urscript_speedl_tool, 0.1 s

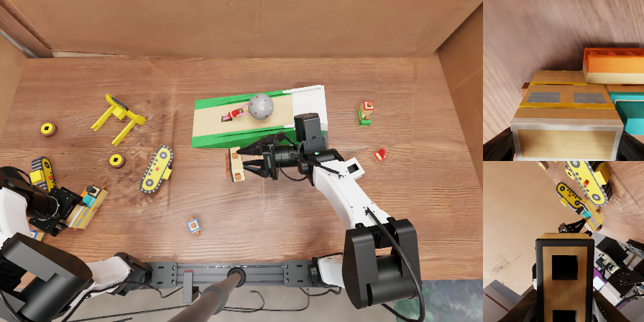R 0 660 234, -97 24 1, 17 71 -68, 31. L -476 768 107, 0 100 1, 44 0 90, 63. Camera 850, 0 95 33, 100 0 0

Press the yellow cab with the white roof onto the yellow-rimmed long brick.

speedl(in_tool([0.000, 0.000, 0.000, 0.00, 0.00, 0.00]), a=5) # right
rq_move(255) # right
speedl(in_tool([0.010, 0.013, -0.003, 0.15, -0.13, -0.01]), a=5) # left
rq_move(193) # left
